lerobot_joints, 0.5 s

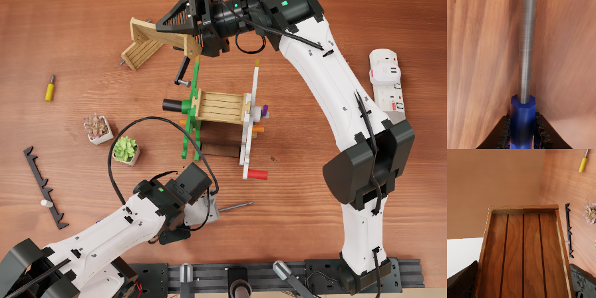R joints 26 124 127 -45 -63 47, 409 105 321, -7 95 -30, 9 -30 -95, 62. L joints -43 77 31 -45 -2 35, 128 137 16, 1 3 -100, -98 -22 -1, 14. Camera 27 19 880, 30 0 -95, -3 -100 -1
{"right_j1.pos": 26.0, "right_j2.pos": 124.4, "right_j3.pos": 127.3, "right_j4.pos": -45.2, "right_j5.pos": -62.9, "right_j6.pos": 47.1, "right_grip.pos": 68, "left_j1.pos": -43.4, "left_j2.pos": 76.5, "left_j3.pos": 31.0, "left_j4.pos": -45.4, "left_j5.pos": -2.2, "left_j6.pos": 34.7, "left_grip.pos": 16}

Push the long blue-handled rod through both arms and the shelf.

{"right_j1.pos": 26.0, "right_j2.pos": 124.4, "right_j3.pos": 127.3, "right_j4.pos": -45.2, "right_j5.pos": -62.9, "right_j6.pos": 47.1, "right_grip.pos": 23, "left_j1.pos": -43.7, "left_j2.pos": 71.5, "left_j3.pos": 37.4, "left_j4.pos": -56.3, "left_j5.pos": -2.4, "left_j6.pos": 34.4, "left_grip.pos": 0}
